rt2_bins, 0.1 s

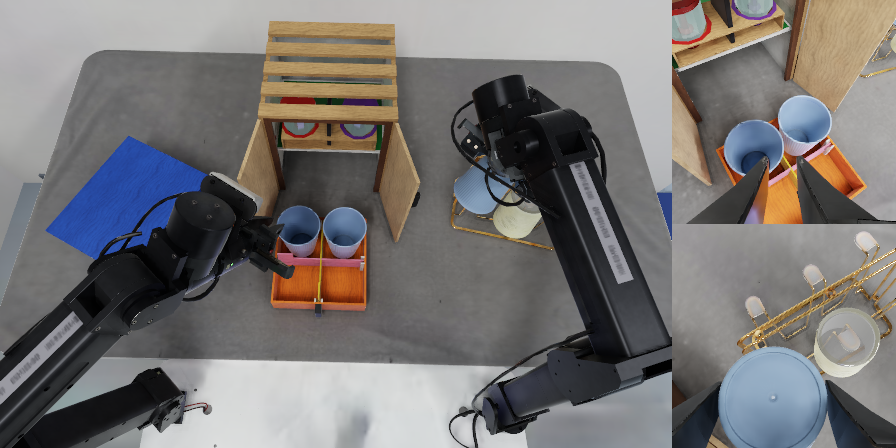R 373 -268 266, 44 -31 -84, -68 -73 -9, 61. L 246 95 283, 60 -45 -67, -53 -84 9, 17. Camera 1 1 855, 40 0 -92, 2 -100 1

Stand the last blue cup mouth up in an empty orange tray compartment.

0 126 130 131 136 126 128 157 123 128 138 123 125 128 197
